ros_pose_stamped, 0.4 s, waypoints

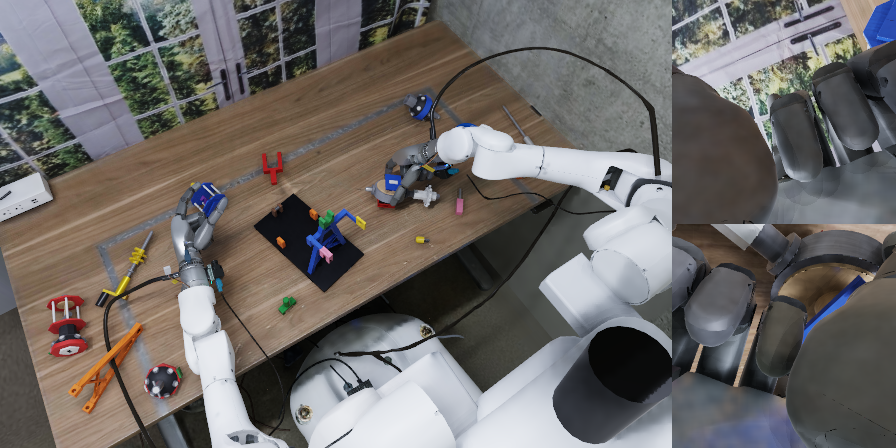R 476 -207 58, -25 34 -91, -79 46 40, 78, tips -69 -111 238, -70 -206 237, -24 -130 145, -1 -129 144, 15 -132 138. L 631 194 168, 30 -95 11, 89 23 -40, 90, tips -69 117 221, -74 227 218, -26 152 124, -7 162 127, 13 158 114. Camera -15 290 1093, 42 -27 -87, -54 -84 0
right_pose: {position: {x: 0.4765, y: -0.2072, z: 0.0581}, orientation: {x: 0.471, y: -0.855, z: -0.216, w: 0.028}}
right_gripper: {position: 0.0778}
right_thumb: {thumb_x: -0.0694, thumb_y: -0.1109, thumb_z: 0.2378}
right_index: {index_x: -0.0701, index_y: -0.2059, index_z: 0.2369}
right_middle: {middle_x: -0.0243, middle_y: -0.1302, middle_z: 0.1448}
right_ring: {ring_x: -0.0013, ring_y: -0.1291, ring_z: 0.1444}
right_little: {little_x: 0.0151, little_y: -0.1315, little_z: 0.1384}
left_pose: {position: {x: 0.6310, y: 0.1936, z: 0.1676}, orientation: {x: 0.277, y: 0.608, z: -0.554, w: 0.496}}
left_gripper: {position: 0.0899}
left_thumb: {thumb_x: -0.0690, thumb_y: 0.1174, thumb_z: 0.2209}
left_index: {index_x: -0.0740, index_y: 0.2270, index_z: 0.2184}
left_middle: {middle_x: -0.0257, middle_y: 0.1521, middle_z: 0.1244}
left_ring: {ring_x: -0.0074, ring_y: 0.1620, ring_z: 0.1270}
left_little: {little_x: 0.0135, little_y: 0.1577, little_z: 0.1137}

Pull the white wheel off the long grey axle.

right_pose: {position: {x: 0.5332, y: -0.1418, z: 0.1456}, orientation: {x: 0.450, y: -0.840, z: -0.304, w: -0.019}}
right_gripper: {position: 0.0355}
right_thumb: {thumb_x: -0.0694, thumb_y: -0.1108, thumb_z: 0.2378}
left_pose: {position: {x: 0.5805, y: 0.1899, z: 0.2122}, orientation: {x: 0.459, y: 0.577, z: -0.501, w: 0.454}}
left_gripper: {position: 0.0824}
left_thumb: {thumb_x: -0.0678, thumb_y: 0.1206, thumb_z: 0.2217}
left_index: {index_x: -0.0718, index_y: 0.2224, index_z: 0.2199}
